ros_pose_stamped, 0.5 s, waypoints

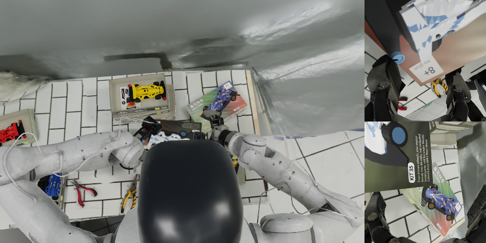R 401 -99 167, 56 58 -58, 79 -18 58, 120. L 324 130 134, 15 -14 -98, -68 -74 0, 63. Camera 62 -7 1321, 30 -1 -95, -7 -100 -1
right_pose: {position: {x: 0.4005, y: -0.0992, z: 0.1667}, orientation: {x: -0.618, y: -0.641, z: -0.456, w: 0.001}}
right_gripper: {position: 0.1202}
left_pose: {position: {x: 0.3245, y: 0.1296, z: 0.1338}, orientation: {x: 0.927, y: -0.361, z: 0.093, w: 0.037}}
left_gripper: {position: 0.0626}

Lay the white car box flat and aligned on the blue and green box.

right_pose: {position: {x: 0.4697, y: -0.2086, z: 0.1538}, orientation: {x: -0.629, y: -0.623, z: -0.465, w: -0.003}}
left_pose: {position: {x: 0.3354, y: 0.0004, z: 0.1196}, orientation: {x: 0.966, y: -0.235, z: 0.104, w: 0.037}}
left_gripper: {position: 0.0584}
